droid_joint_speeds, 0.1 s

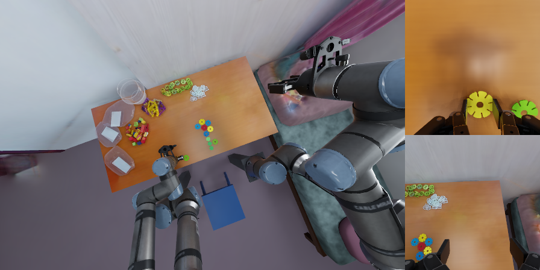R joints -73 -54 -111 -76 81 17, 378 -368 432, 50 0 -87, -3 -100 -1, 88. L joints -85 -72 -157 -41 90 5, 237 191 12, 1 -1 -100, 0 -100 1, 40. Camera 249 -14 890, 9 -3 -100, -35 -94 -1

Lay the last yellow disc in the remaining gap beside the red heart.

[0.00, 0.00, 0.00, 0.00, 0.00, 0.00, 0.00, 0.00, 0.33, 0.18, -0.56, 0.00, 0.00, 0.72]
